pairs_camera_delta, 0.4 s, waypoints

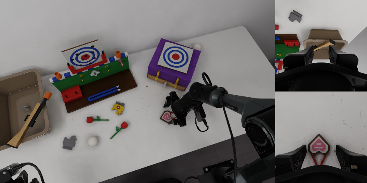R 137 99 764, -33 43 84, -22 -90 37, 70. L -343 248 501, -30 -20 93, -89 41 -20, 32. Camera 767, 0 -39 -92

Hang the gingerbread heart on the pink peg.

R: position x=-1 y=+9 z=+8 rotation rx=-0.5 ry=+0.2 rz=-0.1 grip=-1 | L: position x=+0 y=+0 z=+0 grip=+1
